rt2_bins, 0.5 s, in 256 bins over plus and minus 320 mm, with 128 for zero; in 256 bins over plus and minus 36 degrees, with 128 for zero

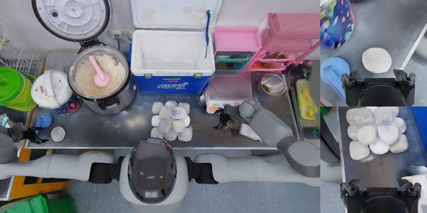R 294 -357 184, 7 33 -94, 98 -18 1, 92. L 211 710 98, 19 -29 -94, -82 -57 1, 84. Camera -12 -14 1308, 33 -1 -94, 1 -100 1

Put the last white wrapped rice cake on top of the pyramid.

0 128 128 128 128 128 128 24 130 123 120 128 126 130 0
